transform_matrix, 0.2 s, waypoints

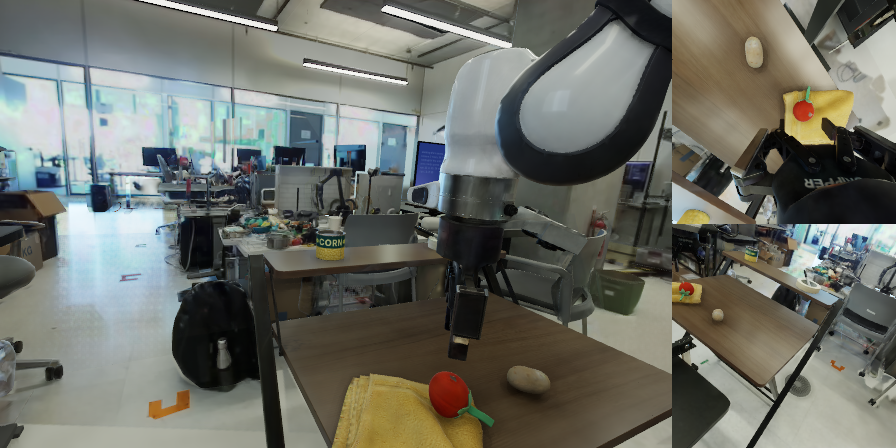R 555 194 115, 3 -2 -100, -79 61 -3, 67. Camera 252 505 335, 90 -39 -18, -38 -92 6
matrix: -0.608 -0.794 0.026 0.555 -0.794 0.608 -0.016 0.194 -0.003 -0.030 -1.000 0.115; gripper: 0.067

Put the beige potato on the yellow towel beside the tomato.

matrix: -0.602 -0.799 -0.004 0.549 -0.799 0.602 0.002 0.158 0.001 0.005 -1.000 0.111; gripper: 0.066
